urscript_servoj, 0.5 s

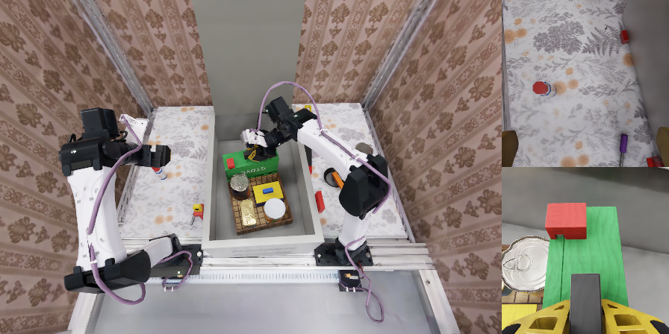R joints 31 108 100 -56 -40 -63, 314 25 204, -8 72 -69, 97 22 12, 16. L joints 10 67 89 -78 12 17, 258 330 304, 57 -7 -82, -13 -99 0, 92. Camera -108 3 845, 50 3 -87, 0 -100 -3
servoj([0.5478, 1.8922, 1.7433, -0.9755, -0.7042, -1.1048]) # right
rq_move(211) # right
servoj([0.1754, 1.1767, 1.5613, -1.3673, 0.2068, 0.2964]) # left
rq_move(4) # left

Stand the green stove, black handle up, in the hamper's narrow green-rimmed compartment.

servoj([0.5149, 1.9912, 1.7223, -0.9255, -0.7905, -1.1013]) # right
rq_move(255) # right
rq_move(1) # left
